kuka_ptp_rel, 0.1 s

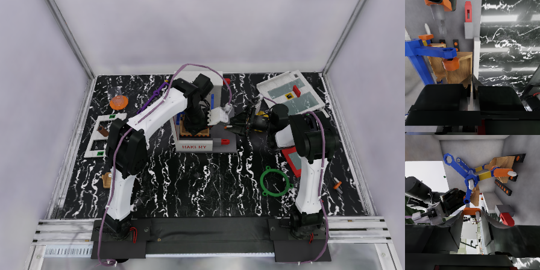R joints 8 122 48 69 -66 86, 366 -79 127, 28 96 -3, -1 -3 -100, 40. L joints -37 120 110 -71 14 53, 334 49 125, -1 -28 -96, -100 2 1, 3. Camera -183 11 959, 52 1 -86, 0 -100 -1

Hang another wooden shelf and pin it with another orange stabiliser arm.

R: PTP_REL {A1 -0.01, A2 0.04, A3 0.02, A4 0.09, A5 -0.03, A6 -0.01}
R: GRIP(0.0)
L: GRIP(0.0)
